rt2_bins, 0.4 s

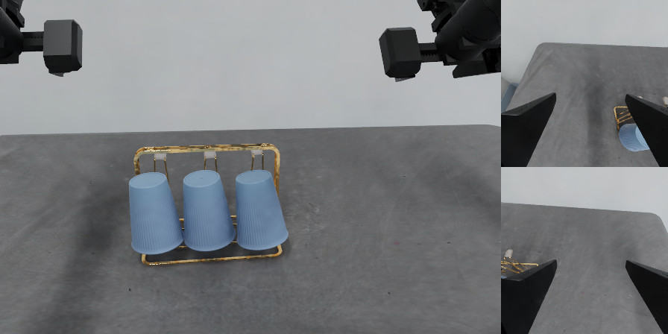R 349 -267 296, 75 3 -66, 6 -100 2, 86. L 359 307 309, 77 0 -64, 2 -100 1, 86. Camera -315 43 491, 89 -7 -45, -7 -100 0

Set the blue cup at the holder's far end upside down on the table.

0 110 211 98 120 151 170 23 128 128 128 128 128 128 0
